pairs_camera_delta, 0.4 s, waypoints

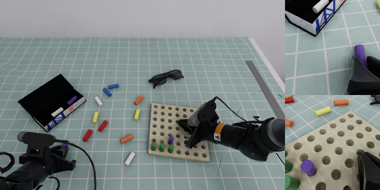R 131 93 608, -62 -10 78, 69 -55 47, 0. L -243 165 557, 8 -13 99, 99 10 -7, 15. Camera 554, 2 -63 -78

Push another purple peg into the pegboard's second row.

R: position x=+1 y=+4 z=+2 rotation rx=-1.2 ry=+0.7 rz=-0.7 | L: position x=+1 y=-4 z=+2 rotation rx=+0.1 ry=+0.0 rz=+0.0 grip=-15
